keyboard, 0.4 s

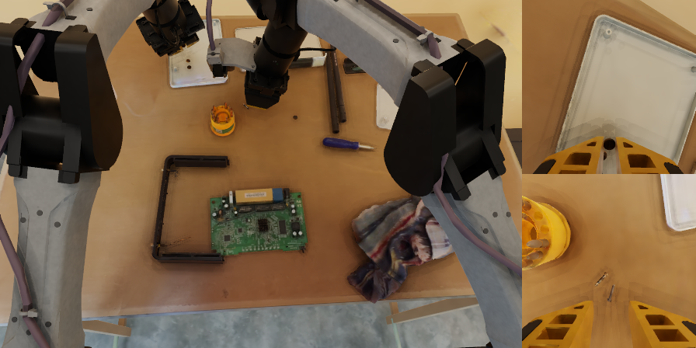R 2 529 424, -28 96 6, 5 -4 100, 24. L -140 529 542, 5 91 40, 88 -23 42, 7. Camera 562, 2 90 44, 100 -2 0

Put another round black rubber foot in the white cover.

R> f7 s2 L> x5
